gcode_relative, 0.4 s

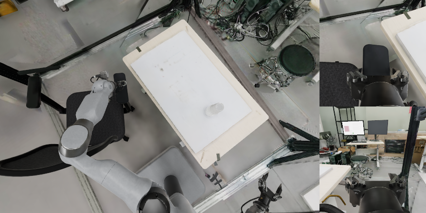R 540 -194 113, 95 16 -27, 16 -99 -1, 88. L 134 854 6, 31 30 -90, 88 -45 15, 88. Camera 151 377 1049, 11 16 -98, 81 -59 -1

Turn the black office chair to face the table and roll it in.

T2 G91 G1 X2.5 Y3.1 Z-9.1
